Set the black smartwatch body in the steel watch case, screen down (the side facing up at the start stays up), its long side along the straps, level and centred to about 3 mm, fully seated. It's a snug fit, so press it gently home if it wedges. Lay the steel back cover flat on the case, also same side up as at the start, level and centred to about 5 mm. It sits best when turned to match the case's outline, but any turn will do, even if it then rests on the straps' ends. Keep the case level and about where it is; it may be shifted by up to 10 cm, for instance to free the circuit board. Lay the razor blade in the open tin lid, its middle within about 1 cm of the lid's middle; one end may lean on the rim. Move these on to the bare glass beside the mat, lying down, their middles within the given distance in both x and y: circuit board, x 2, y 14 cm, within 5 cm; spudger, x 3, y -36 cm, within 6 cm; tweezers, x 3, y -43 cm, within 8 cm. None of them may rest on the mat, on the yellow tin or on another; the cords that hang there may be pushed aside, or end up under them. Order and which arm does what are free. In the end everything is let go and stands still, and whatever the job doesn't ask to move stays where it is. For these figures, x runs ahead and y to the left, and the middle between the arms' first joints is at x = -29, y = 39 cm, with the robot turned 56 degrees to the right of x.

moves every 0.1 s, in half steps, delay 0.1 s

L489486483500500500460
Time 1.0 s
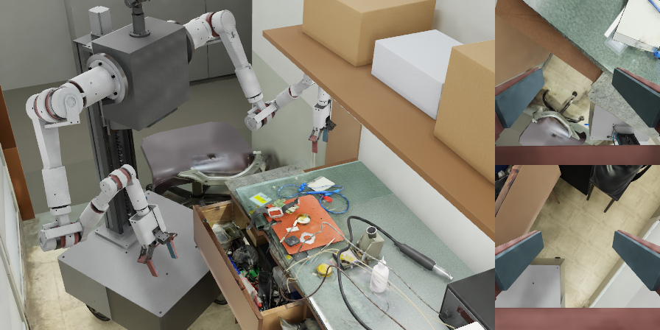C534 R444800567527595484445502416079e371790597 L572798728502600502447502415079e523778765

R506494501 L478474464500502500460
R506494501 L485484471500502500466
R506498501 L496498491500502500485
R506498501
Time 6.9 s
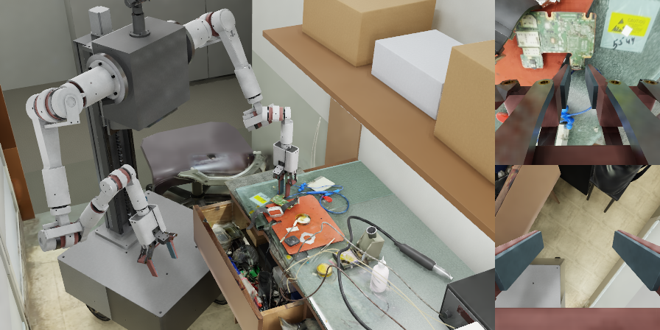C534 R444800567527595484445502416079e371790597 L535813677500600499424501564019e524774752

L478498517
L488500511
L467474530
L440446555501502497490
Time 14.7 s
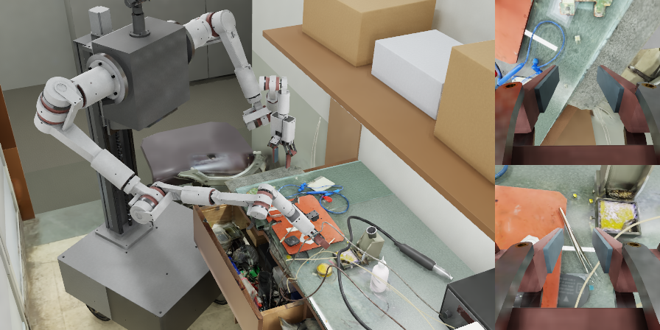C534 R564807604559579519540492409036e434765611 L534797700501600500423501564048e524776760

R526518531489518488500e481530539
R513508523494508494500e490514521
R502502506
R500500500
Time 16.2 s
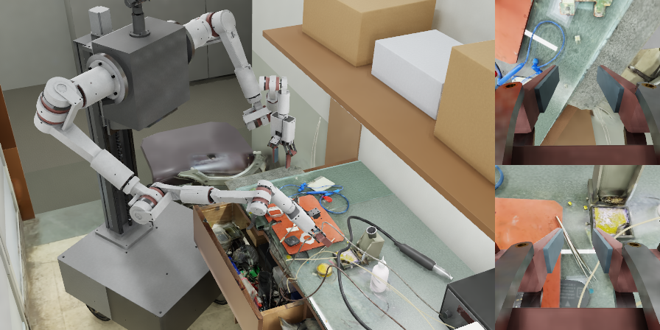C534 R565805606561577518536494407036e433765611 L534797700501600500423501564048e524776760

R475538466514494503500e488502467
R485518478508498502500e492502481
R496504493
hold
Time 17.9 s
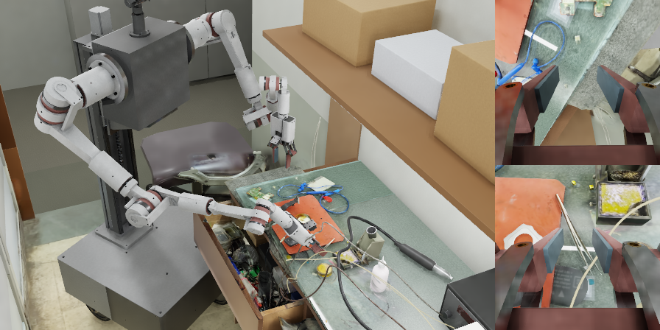C534 R561812603557577528543501410036e433764606 L534797700501600500423501564048e524776760

R506512498e506494501
R503506501e503498501
hold
hold
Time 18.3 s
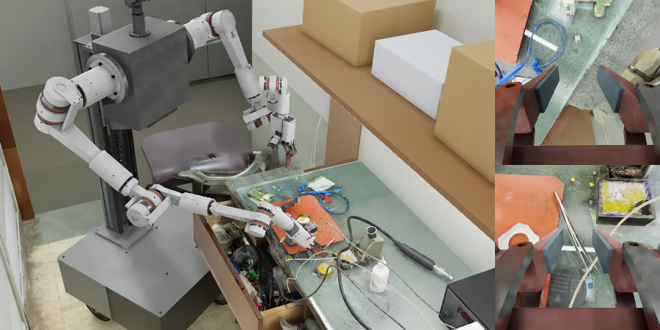C534 R562813603557577529543502410036e434764606 L534797700501600500423501564048e524776760

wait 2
R500508500e499502503
R498522501e496506508
R495526503e497508509
R497514502e496504505
R498504501
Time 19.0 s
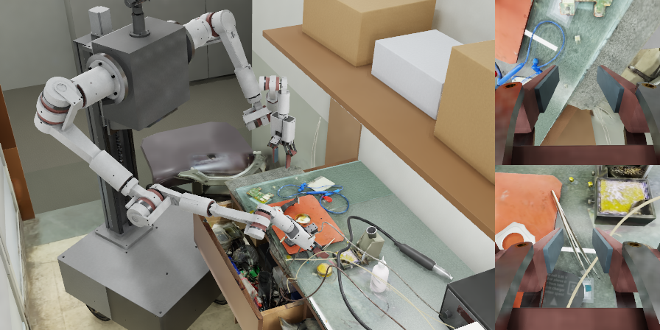C534 R563815602558576529544501410037e434764607 L534797700501600500423501564048e524776760

R498504501
hold
R498504501
hold
R498504501
R498504501
hold
R497500499500500500469
R498496501500500500469
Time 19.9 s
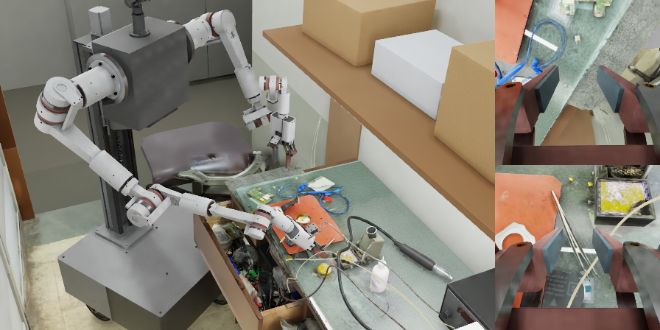C534 R563814602558576529544501410032e433764607 L534797700501600500423501564048e524776760

R496502501498500501479
R498500501498500501495
R498502501501500502495
R500500500500500500495
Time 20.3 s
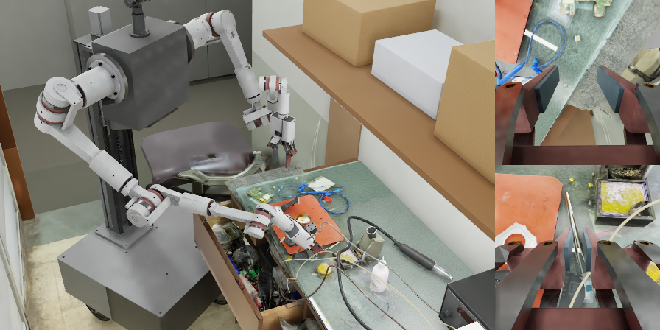C534 R563814603558576528543500410012e433764607 L534797700501600500423501564048e524776760

hold
hold
hold
hold
R498480504
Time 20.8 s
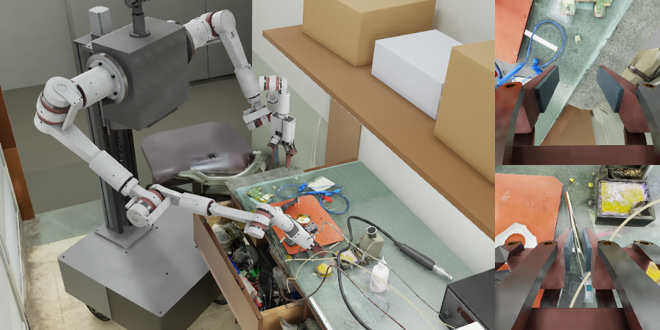C534 R563814603558576528543500410012e433765608 L534797700501600500423501564048e524776760

R497462507
R462448497500510500490
R426442487500520500490
R413448482500524500490
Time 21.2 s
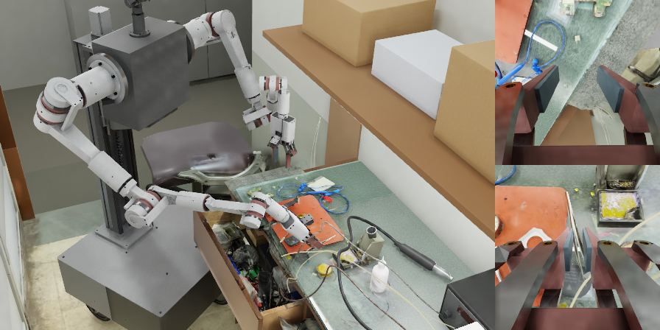C534 R557806603559577526539501408012e430768609 L534797700501600500423501564048e524776760

R411448475499524498490
R414446469499524498490e443542497
R416446465500524500490e451532492
R419446455497524499490
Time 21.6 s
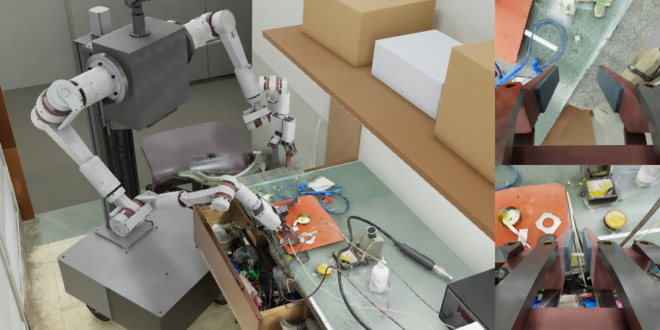C534 R538795598562577515521501402012e418778611 L534797700501600500423501564048e524776760

R424446452499526498490
R429444442499526498490
R435442435499524498490
R448442426500524500490
